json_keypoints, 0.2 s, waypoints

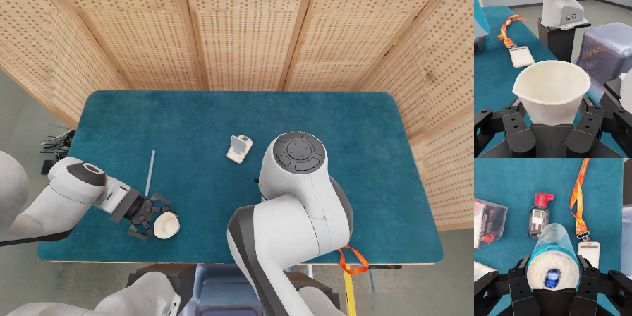R 312 -90 180, 0 -3 -100, -100 0 0, 54. L 214 219 83, -35 -78 -52, -92 39 3, 63. Camera 196 -7 761, 36 4 -93, 9 -100 -1
{"right": {"points": [311.7, -86.0, 300.1, 348.4, -90.0, 180.1, 274.7, -90.1, 180.2]}, "left": {"points": [255.7, 312.3, 145.5, 175.7, 235.0, 84.1, 252.3, 202.3, 81.9]}}

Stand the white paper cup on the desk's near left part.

{"right": {"points": [298.4, -49.2, 305.1, 315.5, -49.3, 185.2, 281.9, -49.1, 185.1]}, "left": {"points": [252.3, 337.4, 144.5, 172.2, 258.8, 84.9, 249.1, 225.4, 84.7]}}
